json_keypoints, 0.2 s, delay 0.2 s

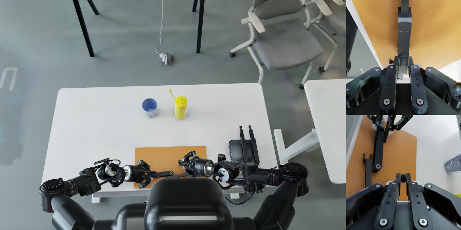R 299 -34 122, 31 68 -67, 87 10 49, 12. L 258 104 37, 8 -67 -74, 99 13 0, 20. Camera 34 -2 1272, 41 1 -91, 0 -100 -1
{"right": {"points": [262.6, -115.2, 202.2, 285.3, -35.3, 114.1, 313.2, -32.2, 130.0]}, "left": {"points": [248.4, 184.3, 125.4, 278.3, 106.5, 36.7, 238.6, 101.5, 36.8]}}

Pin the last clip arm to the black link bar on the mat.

{"right": {"points": [223.5, -79.5, 175.7, 259.4, 8.3, 101.5, 277.4, -0.5, 102.5]}, "left": {"points": [247.8, 185.3, 124.1, 271.1, 107.5, 34.7, 243.8, 104.0, 34.9]}}
